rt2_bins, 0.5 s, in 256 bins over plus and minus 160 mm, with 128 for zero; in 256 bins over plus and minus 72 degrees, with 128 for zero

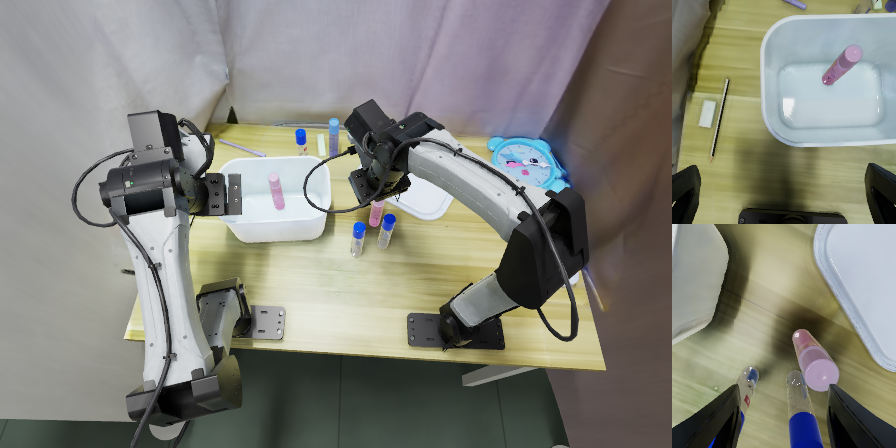R 245 -41 157, 22 11 -97, 44 -90 0, 54. L 162 260 252, 50 4 -87, 8 -100 0, 98. Camera -187 26 833, 47 1 -88, 4 -100 2

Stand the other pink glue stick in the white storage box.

0 126 122 113 127 128 127 114 128 128 128 128 128 128 0
